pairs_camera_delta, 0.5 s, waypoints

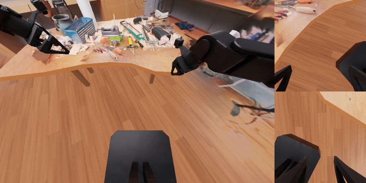R 196 -99 407, -13 24 96, 90 -37 22, 45. L -337 -197 361, 35 9 93, 75 58 -33, 99. Base. Camera 465, 0 -51 -86

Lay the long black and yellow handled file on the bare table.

R: position x=+0 y=+0 z=+0 rotation rx=+0.1 ry=+0.0 rz=+0.0 grip=+1 | L: position x=+0 y=+0 z=+0 | base forward=+25 left=+4 turn_left=-0.4
